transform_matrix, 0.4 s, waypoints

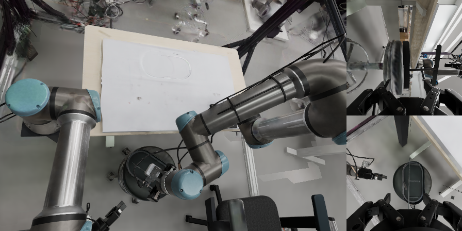R -301 6 79, -1 1 -100, 78 -63 -1, 88. L -399 117 -164, 61 -79 0, 0 0 100, 87. Camera -251 209 846, 27 -36 -89, -10 -93 34
right matrix: 0.628 0.778 -0.007 -0.301 0.778 -0.628 0.011 0.006 0.004 -0.012 -1.000 0.079; gripper: 0.088
left matrix: 0.789 0.003 0.615 -0.399 0.615 -0.002 -0.789 0.117 -0.001 1.000 -0.004 -0.164; gripper: 0.087

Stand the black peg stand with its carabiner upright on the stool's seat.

right matrix: 0.631 0.776 -0.001 -0.301 0.776 -0.631 0.002 0.005 0.001 -0.002 -1.000 0.076
left matrix: 0.790 0.005 0.613 -0.399 0.613 -0.003 -0.790 0.116 -0.002 1.000 -0.005 -0.164
